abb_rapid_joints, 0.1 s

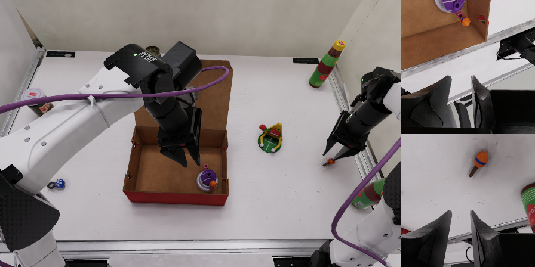R joints -19 107 85 -68 -2 17, 301 -396 85, 0 2 -100, -60 -80 -2, 27. L joints -40 110 110 -79 22 -37, 230 3 198, -11 -40 -91, -6 -91 40, 30. Camera -1 5 702, 51 -4 -86, -2 -100 4
T_ROB_R: MoveAbsJ [-19.4,107.2,84.7,-67.6,-1.6,17.1], vmax, fine, tool0;
T_ROB_R: g_MoveTo 26.6;
T_ROB_L: MoveAbsJ [-40.5,109.7,109.9,-79.0,22.0,-37.3], vmax, fine, tool0;
T_ROB_L: g_MoveTo 30.4;

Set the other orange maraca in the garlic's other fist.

T_ROB_R: MoveAbsJ [-22.6,102.1,77.5,-61.3,1.2,25.5], vmax, fine, tool0;
T_ROB_R: g_MoveTo 26.2;
T_ROB_L: MoveAbsJ [-39.3,109.5,110.6,-82.1,19.2,-52.1], vmax, fine, tool0;
T_ROB_L: g_MoveTo 30.7;
